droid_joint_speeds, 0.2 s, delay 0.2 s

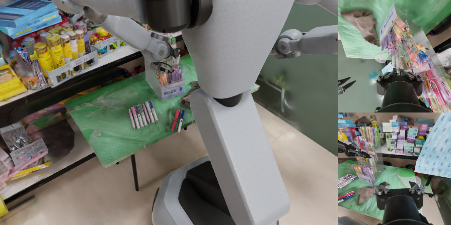R joints -118 51 44 115 30 -5 -12, 313 -328 208, 81 22 -55, 28 -96 4, 90. L joints -18 -67 105 -100 102 14 31, 457 -106 214, 53 -65 -54, 82 56 12, 11. Camera -542 531 968, 61 -37 -70, -52 -86 0

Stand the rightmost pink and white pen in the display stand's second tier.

[0.00, 0.00, 0.00, 0.00, 0.00, 0.00, 0.00, 0.00, 0.01, -0.01, 0.00, 0.00, 0.01, 0.00, 0.02, 0.75]
